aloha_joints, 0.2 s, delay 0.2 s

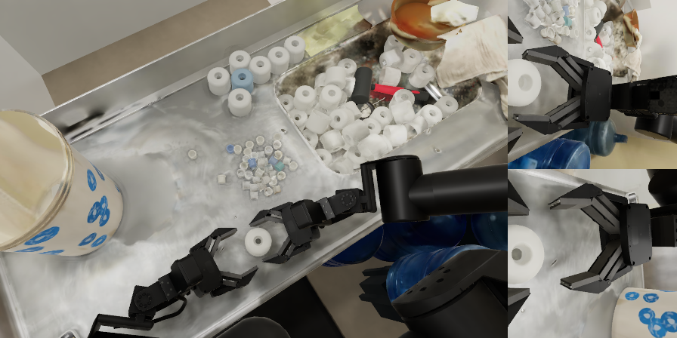R joints 0 -86 52 -130 -36 -8 19, 233 -130 167, 17 86 -47, 98 -20 0, 71. L joints 8 25 -36 -131 -3 30 -53, 234 -91 191, -2 -94 -35, -100 2 0, 79. Camera 170 -73 880, 28 -17 -94, -52 -85 0
[0.140, 0.433, -0.629, -2.289, -0.058, 0.532, -0.922, 0.74, 0.003, -1.495, 0.900, -2.262, -0.625, -0.139, 0.332, 0.67]

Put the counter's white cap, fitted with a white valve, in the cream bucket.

[0.140, 0.433, -0.629, -2.289, -0.058, 0.532, -0.922, 0.75, -0.004, -1.575, 0.886, -2.315, -0.671, -0.161, 0.321, 0.67]
